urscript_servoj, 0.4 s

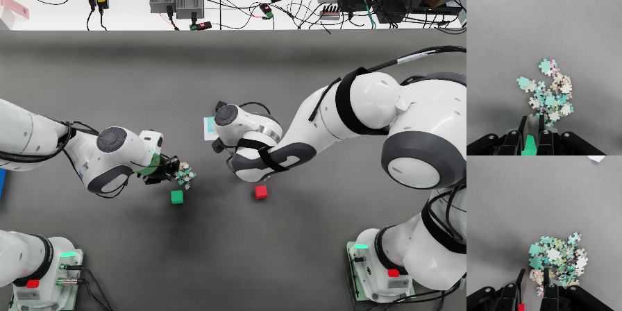R joints 43 27 11 -122 -15 132 23, 294 -126 33, -6 -27 -96, 71 -69 15, 25. L joints -18 9 -32 -158 3 178 -83, 261 161 62, 7 -23 -97, 49 -84 23, 18. Camera -80 -29 1024, 40 -3 -92, -3 -100 2
servoj([0.7588, 0.4741, 0.2003, -2.1346, -0.2592, 2.3026, 0.3991]) # right
rq_move(185) # right
servoj([-0.3111, 0.1658, -0.5664, -2.7507, 0.0548, 3.1129, -1.4464]) # left
rq_move(205) # left

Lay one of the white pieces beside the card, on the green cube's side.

rq_move(183) # right
servoj([-0.3115, 0.2819, -0.4601, -2.5372, 0.1619, 2.9337, -1.3249]) # left
rq_move(210) # left
